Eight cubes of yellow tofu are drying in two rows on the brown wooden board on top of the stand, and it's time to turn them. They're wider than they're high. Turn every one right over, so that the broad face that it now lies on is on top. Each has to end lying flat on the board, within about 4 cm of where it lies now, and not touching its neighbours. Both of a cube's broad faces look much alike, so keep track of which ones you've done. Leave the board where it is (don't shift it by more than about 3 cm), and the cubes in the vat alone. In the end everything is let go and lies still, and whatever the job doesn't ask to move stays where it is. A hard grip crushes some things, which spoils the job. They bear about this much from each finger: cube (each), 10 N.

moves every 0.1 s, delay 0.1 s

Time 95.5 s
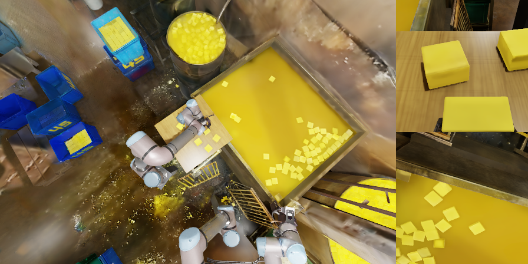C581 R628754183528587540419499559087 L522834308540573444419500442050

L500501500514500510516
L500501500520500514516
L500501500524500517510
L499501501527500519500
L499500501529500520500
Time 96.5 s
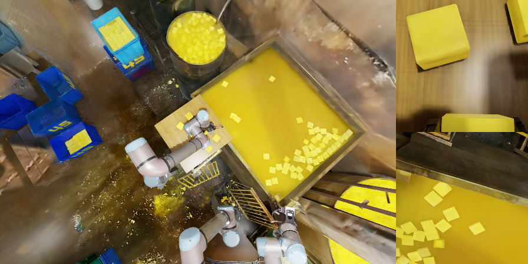C581 R628754183528587540419499559087 L521836308509599486419499442066

L500498502530500520500
L499498501529500520500
L499498501529500520500
L499498501529500520500
L499497501530500520500
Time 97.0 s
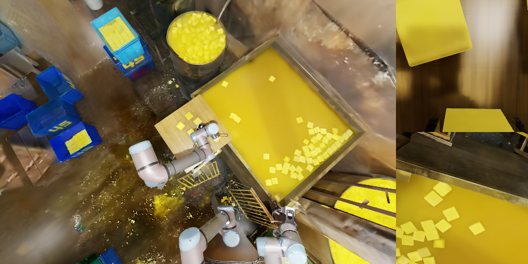C581 R628754183528587540419499559087 L521836309487598516419499441066

L500497501530500520500
L500498501530501520500
L500498501530501521500
L500498501530501521500
L501497500530501521500
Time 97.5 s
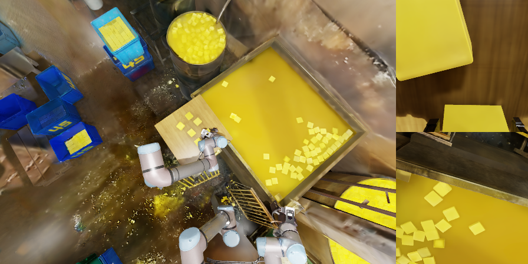C581 R628754183528587540419499559087 L520836309467583544419499441066

L502497500523501515484
L502497500516501511484
L502498500509501505484
L502498500504501502490
L502495499496500496490
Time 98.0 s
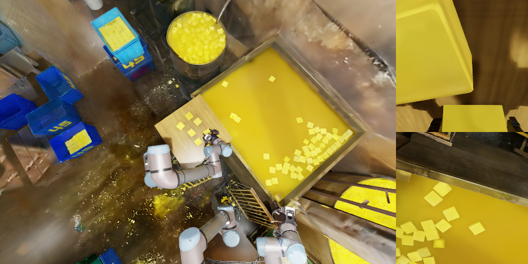C581 R628754183528587540419499559087 L520835309457569558419499441050

L502492499489500492500
L502490498482500487500
L502489499478500483500
L502490498475500480500
L502492498473500479500
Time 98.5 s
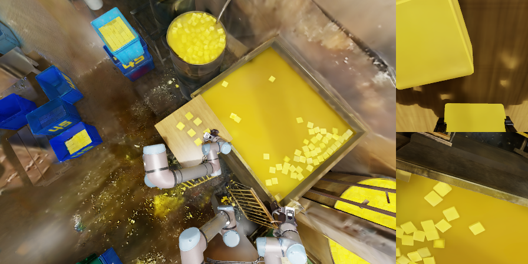C581 R628754183528587540419499559087 L521833309465581547419499441050

L502493498472500479500
L502495498472501478500
L503496498472501478500
L503497498472501478500
L503498498472500478500
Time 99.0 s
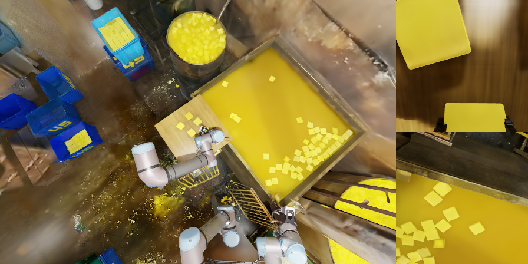C581 R628754183528587540419499559087 L521833308484597520419499441050

L503498498472500478500
L504498498472500478500
L504499498472500478500
L503502498472500478500
L503502499472500478500
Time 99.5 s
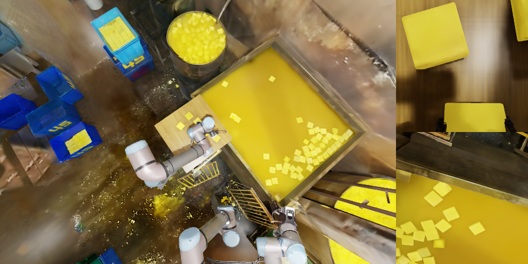C581 R628754183528587540419499559087 L522833307506599490419499441050

L503501500479500483500
L503501500481500485500
L502501500483500487500
L502502500483500487500
L501501500486500490500
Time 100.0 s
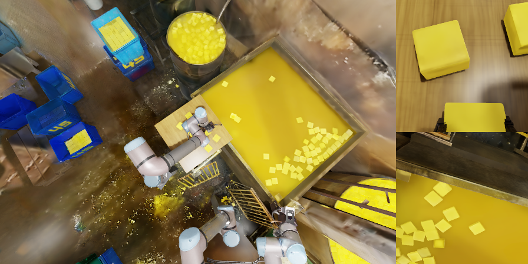C581 R628754183528587540419499559087 L522834307522592469419499441050

L501501500487500490500
L501501500488500491500
L501502500488500491500
L501502499488500491500
L501502499489500491500
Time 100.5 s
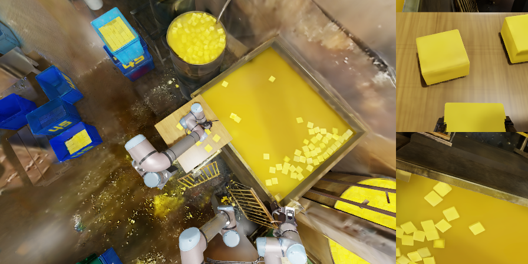C581 R628754183528587540419499559087 L523835307530585456419499442050

L501502500490500492500
L501502500491500492500
L501502500491500493500
L501502500492500493500
L500502500493500494500
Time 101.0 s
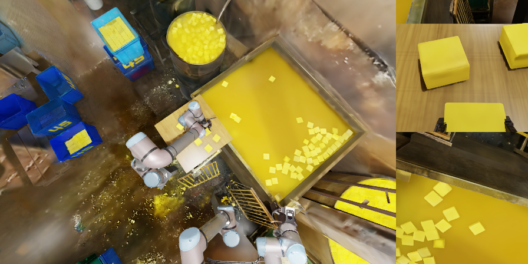C581 R628754183528587540419499559087 L523836306537577448419499442050

L500501500495500495500
L500501500497500497500
hold
hold
hold
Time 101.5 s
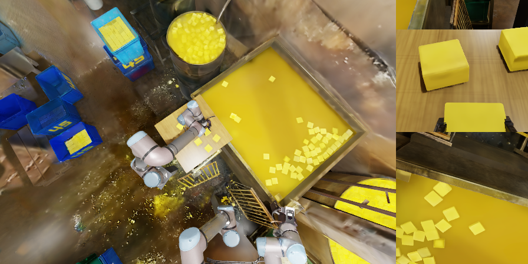C581 R628754183528587540419499559087 L523836306539573445419499442050

hold
hold
hold
L500500501502500502516
L500500501505500503516
L500499500512500508516
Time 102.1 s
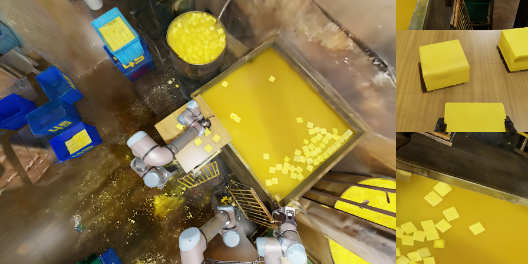C581 R628754183528587540419499559087 L523836306539574445419499442050

L501498499518500513516
L502496497523500516510
L503495496526500518500
L505492493528500519500
L507489491528500520500
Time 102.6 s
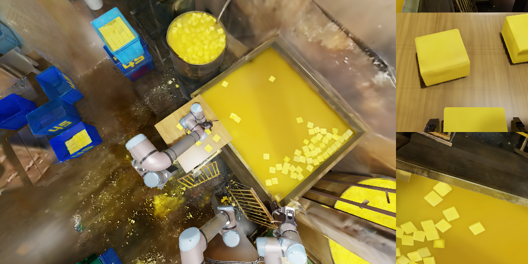C581 R628754183528587540419499559087 L523836306527589462419499442066

L509485488527497521500
L511481485526495521500
L516478483525493522500
L519477482525492522500
L524476484525491522500
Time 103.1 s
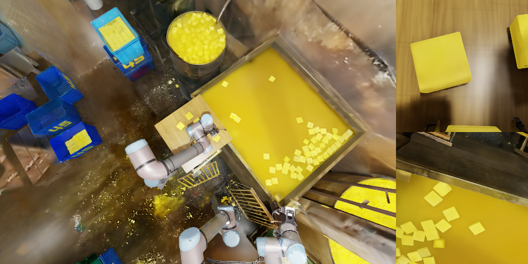C581 R628754183528587540419499559087 L527831302506599488422497438066

L528475486525491522500
L529476487525491522500
L529477488524491522500
L526480490524491523500
L523482491524491523500
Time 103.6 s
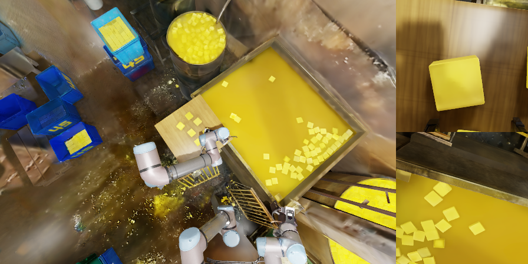C581 R628754183528587540419499559087 L535824298482597513429496430066

L518485493524491523500
L515487494524491523500
L511490496521493519500
L508493497517494516500
L506495498514496513500
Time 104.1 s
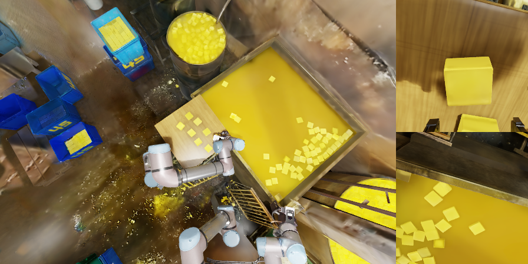C581 R628754183528587540419499559087 L539820296459585532437498423066

L504497498509497509500
L502498499506498506500
L501499499503499503500
hold
hold
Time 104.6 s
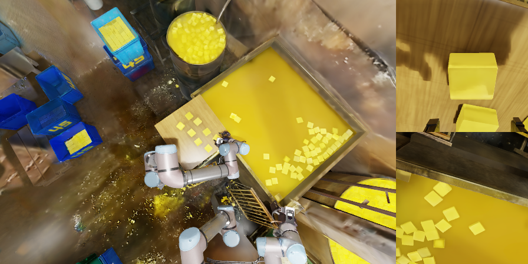C581 R628754183528587540419499559087 L540820296452579537439500421066

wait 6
L500504500502500502500
L500508500503500504500
L499512501504500505500
L499515501505500506500
L499516501505500507500
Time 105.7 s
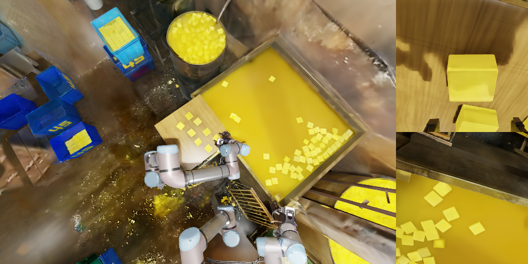C581 R628754183528587540419499559087 L540822296449576539439500421066

L499517501506500507500
L499518501506500507500
L499518501506500507500
L499519501504500506500
L500519501503500504500
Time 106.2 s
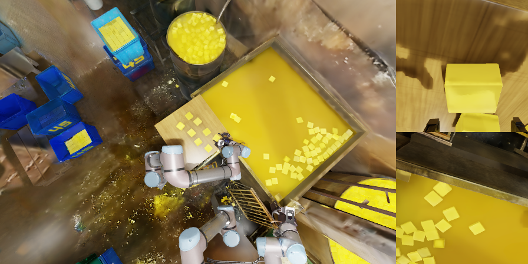C581 R628754183528587540419499559087 L540827296444570544439500421066

L500519501
L500519500
L500519500
L499519500
L499515500
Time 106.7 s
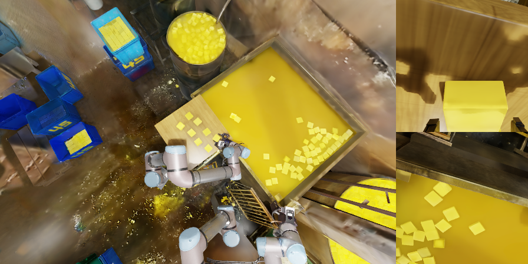C581 R628754183528587540419499559087 L540832296442568545439500421066

L499513500
L499511500
L500508500500500500484
L500505500501500501484
L500503500500500500484
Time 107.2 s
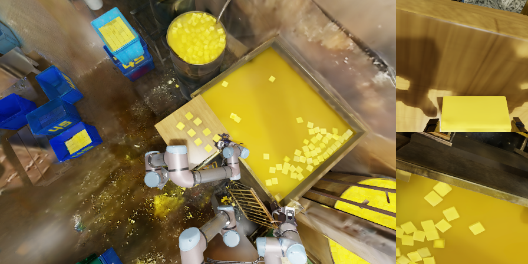C581 R628754183528587540419499559087 L540836296442568545439500421066

hold
L500497500495500494490
L500493500491500488500
L500490500486500482500
L500487500483500477500
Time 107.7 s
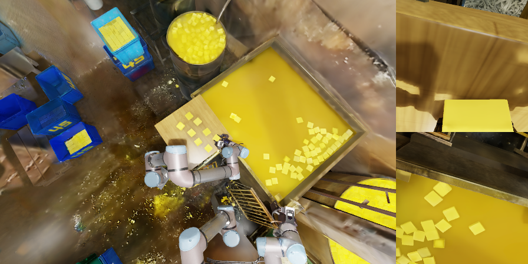C581 R628754183528587540419499559087 L540836296446573542438500421050

L501488499480500475500
L501490499479500473500
L502492499479500472500
L502494499478500472500
L502495499478500472500
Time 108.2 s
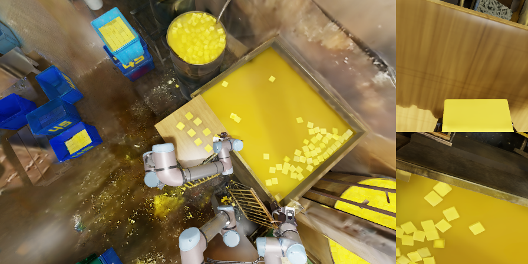C581 R628754183528587540419499559087 L540833296468592524439499421050

L502496499478500472500
L502497499479500471500
L502497499479500471500
L502498499479500471500
L502498499479500471500
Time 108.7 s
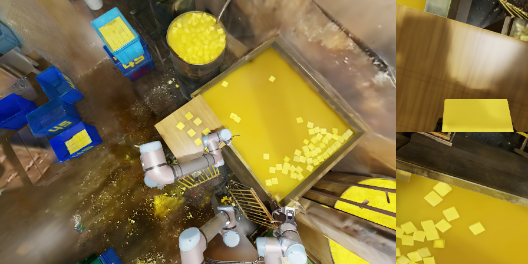C581 R628754183528587540419499559087 L541833295497600502439499421050

L502499499478500472500
L502499499478500472500
L501499499479500473500
L501500500480500473500
L500501500484500478500
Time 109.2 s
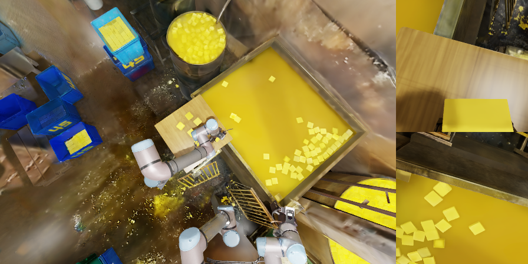C581 R628754183528587540419499559087 L542833295525594479438499421050

L500501500485500480500
L500501500487500482500
L500502500487500483500
L500502500489500486500
L500502500490500487500
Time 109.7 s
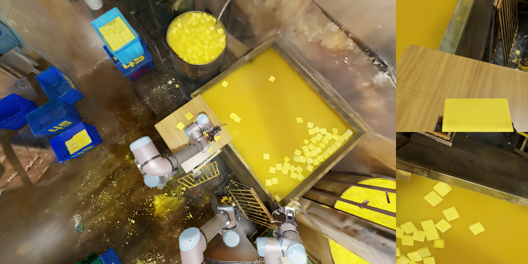C581 R628754183528587540419499559087 L542834295543583466438500421050

L500502500490500488500
L500502500491500488500
L500502500493500491500
L499501500495500494500
L499501500497500496500
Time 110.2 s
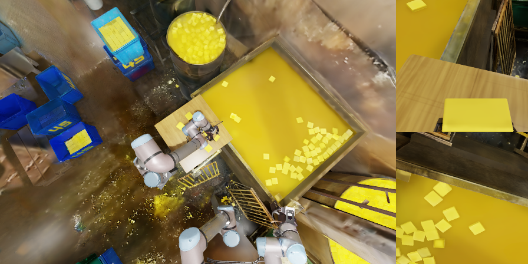C581 R628754183528587540419499559087 L543834295552575459438500421050

hold
hold
hold
hold
hold
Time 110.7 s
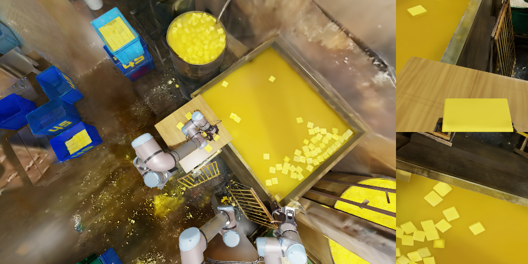C581 R628754183528587540419499559087 L542835295554573458438500421050

L500500500503499504516
L500500500505500507516
L500501500511500514516
L500500500515500519516
L500499501518500523510
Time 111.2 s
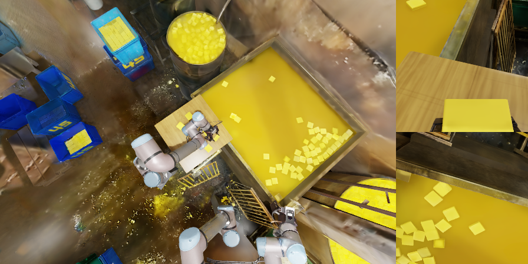C581 R628754183528587540419499559087 L542836295548579462438499421066

L500499501521500525500
L500498501522500527500
L500498501522500527500
L499498501522500527500
L499497501523500527500
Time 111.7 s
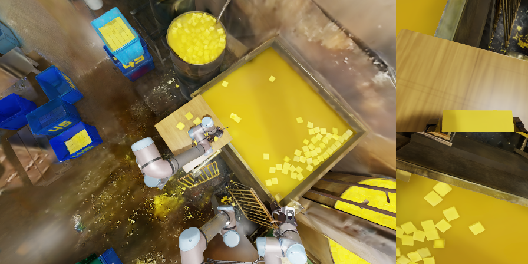C581 R628754183528587540419499559087 L542836295524595480439499421066

L499497501523500528500
L500496501523501528500
L500496501523501528500
L500497501523501528500
L500498501523501528500
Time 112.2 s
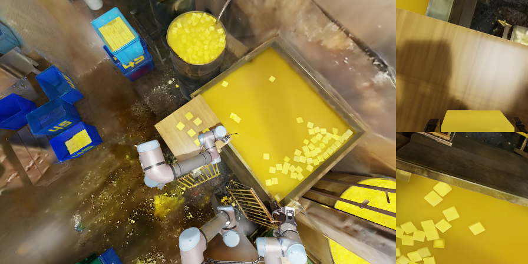C581 R628754183528587540419499559087 L541836295495600503439499421066

L500497501523500528500
L500497501522500528500
L500497501522500528500
L501496501522501527500
L501496501523501527500
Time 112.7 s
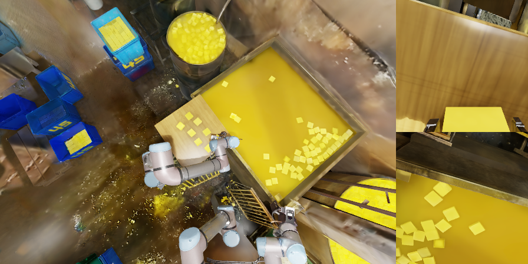C581 R628754183528587540419499559087 L541836295466591525439499421066

L501496501523501527500
L501496501523501528500
L501496500518501522483
L502497500513501515483
L502497500507501508483
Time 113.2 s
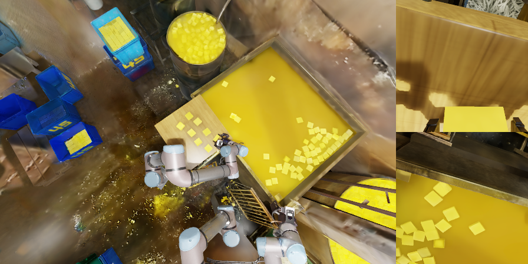C581 R628754183528587540419499559087 L540836296444571542439499421066

L502497500503501504490
L502494499497501496490
L503491499492501489500
L503489498487500482500
L502487499483500477500
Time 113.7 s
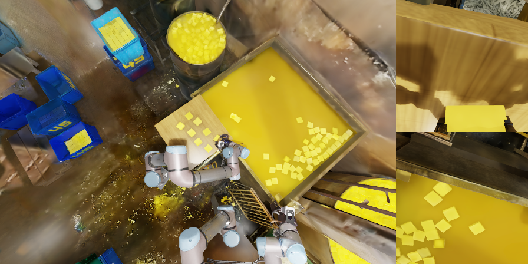C581 R628754183528587540419499559087 L541835296446573542439499421049

L502489499480500474500
L503490499479500473500
L503492499479500472500
L503494499479500471500
L503496498479501471500
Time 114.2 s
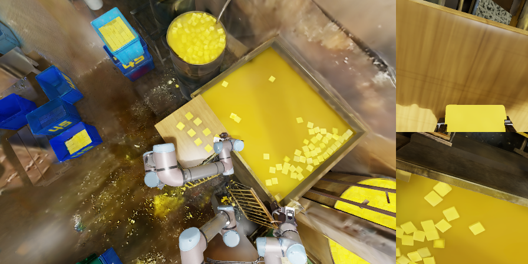C581 R628754183528587540419499559087 L541833295468592524439499421049

L503497498479501471500
L503497498478501471500
L503498498478501471500
L503498499478500471500
L503499499479500471500
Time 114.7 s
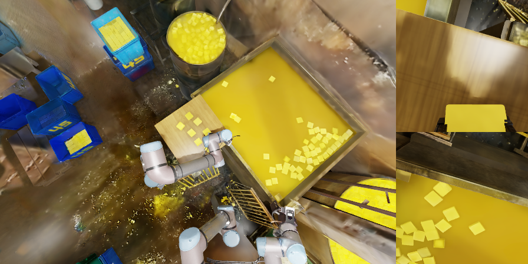C581 R628754183528587540419499559087 L542833294496600501439499421049

L503500499479500471500
L503500499479500471500
L502499499484500478500
L502499499486500480500
L502500499487500482500
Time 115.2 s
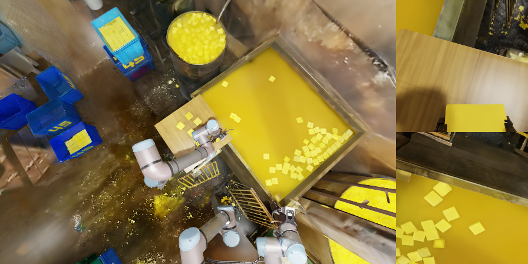C581 R628754183528587540419499559087 L543834294523595481439499421049

L501502499488500483500
L501501499490500486500
L501502500491500487500
L501502500491501488500
L501502500491501488500
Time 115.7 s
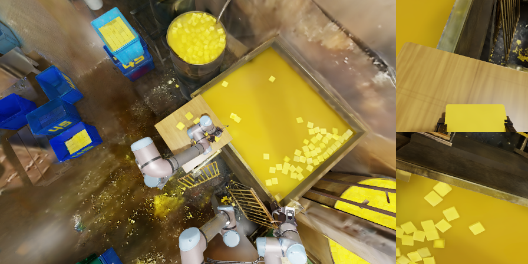C581 R628754183528587540419499559087 L543835294537588470439499421049

L501502499491500488500
L500501499492500489500
L500502499493500490500
L500502500493500490500
L500502500493500490500
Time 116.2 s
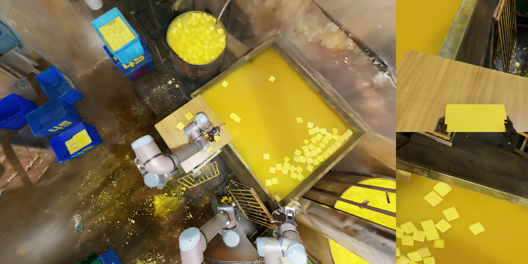C581 R628754183528587540419499559087 L544835293547580463439499421049

L500502500493500491500
L500502500494500492500
L500501500496500494500
L500500500498500496500
hold
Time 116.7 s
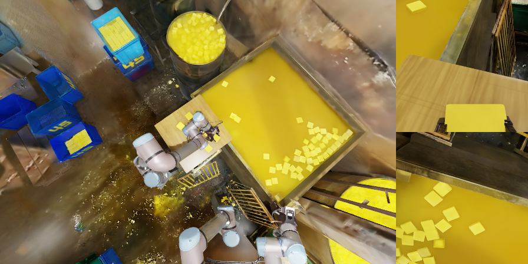C581 R628754183528587540419499559087 L544836293553574458439499421049

hold
hold
hold
hold
L500499500502500502517
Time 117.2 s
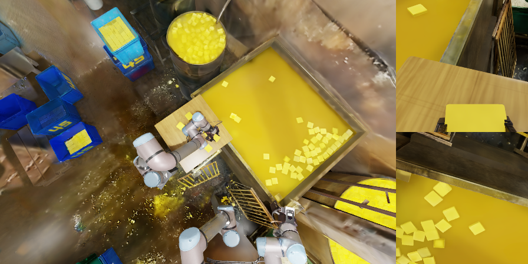C581 R628754183528587540419499559087 L544836293554573458439500421049

L500500500504500505517
L499497501509500512517
L499493500514500517517
L498484501517501521511
L497475501519501522500
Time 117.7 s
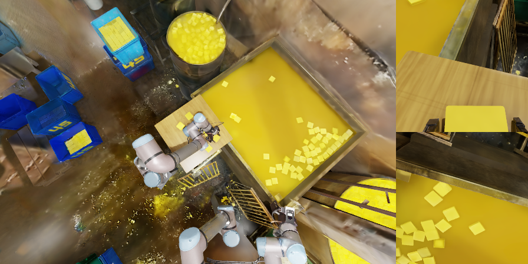C581 R628754183528587540419499559087 L543836294546581464439500421066

L488468491520502523500
L481463482520502522500
L473462472520503522500
L468462465520503522500
L468467466520503522500
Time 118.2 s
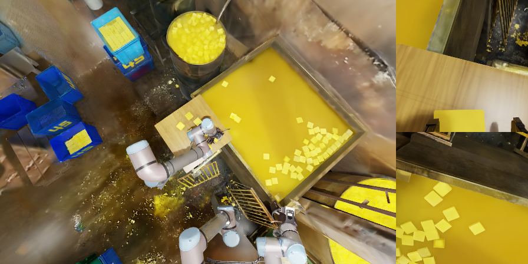C581 R628754183528587540419499559087 L539826289524595482437501422066

L469472468520502523500
L475480475520502523500
L480486480520502523500
L484491485520503522500
L487494488519503521500
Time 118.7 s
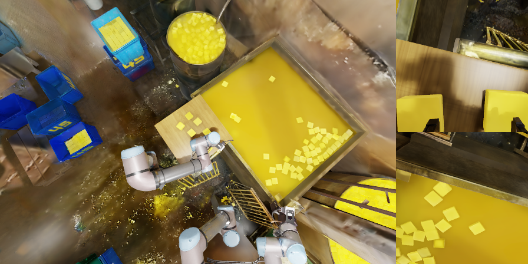C581 R628754183528587540419499559087 L530820281500600502435501424066

L491495492515502516500
L493496493514502515500
L494497494514502515500
L494499494513502514500
L493496492514502516500
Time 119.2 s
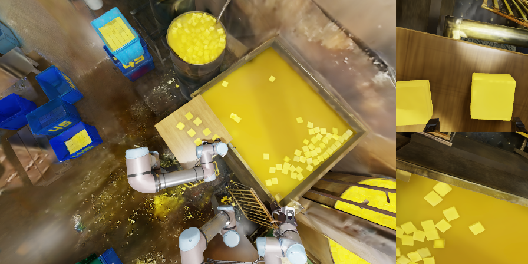C581 R628754183528587540419499559087 L528819278482597518433501426066

L491494491516502518500
L490492490518502520500
L490490490519502521500
L492491492518502520500
L494492493516502518500
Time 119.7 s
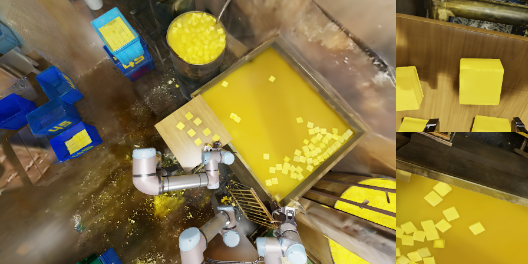C581 R628754183528587540419499559087 L524817276464587534431501427066

L496494495511502513500
L498496497507502508500
L499497498504501504500
hold
hold
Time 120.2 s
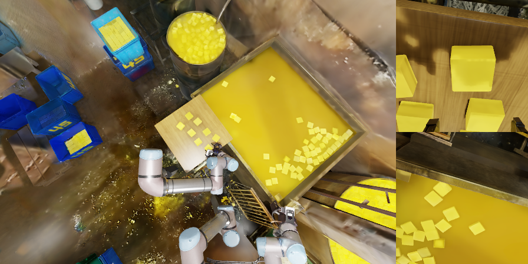C581 R628754183528587540419499559087 L523816275456579543430500429066

hold
hold
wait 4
L500505500501500501500
L500509500502500502500
L500513501503500503500
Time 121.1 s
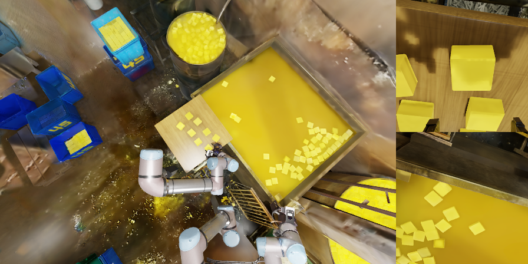C581 R628754183528587540419499559087 L524816274456579543430500429066

L499515501504500504500
L498517501504500505500
L498518501504500505500
L498518501504500505500
L498519501504500505500
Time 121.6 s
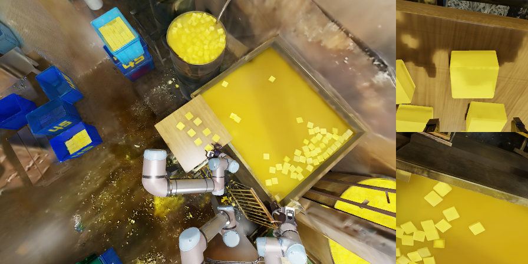C581 R628754183528587540419499559087 L524821275453575546430500429066

L498519501504500505500
L498519501504500505500
L498518501505500505500
L498518501505500505500
L498518501504500503500
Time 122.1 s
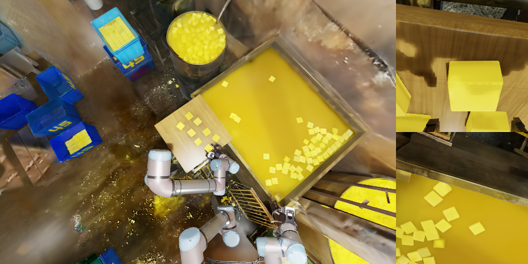C581 R628754183528587540419499559087 L523826275449570550430500429066

L498519500502500502500
L498519500
L499519500
L499519500
L499519500
